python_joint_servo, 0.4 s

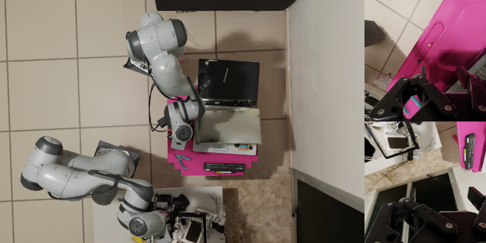R joints -4 -63 -7 -161 -2 125 -7, 345 -361 393, 47 2 -88, 0 100 2, 87. L joints -64 -9 11 -158 0 147 -15, 223 -6 111, -4 1 -100, 60 80 -2, 56. Camera 183 36 2012, 2 0 -100, 94 33 2
right.servo_j([-0.075, -1.104, -0.120, -2.803, -0.032, 2.177, -0.123])
right.gripper.move(0.087)
left.servo_j([-1.123, -0.161, 0.195, -2.755, -0.001, 2.569, -0.264])
left.gripper.move(0.056)

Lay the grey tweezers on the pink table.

left.servo_j([-1.066, -0.265, 0.251, -2.859, 0.068, 2.563, -0.133])
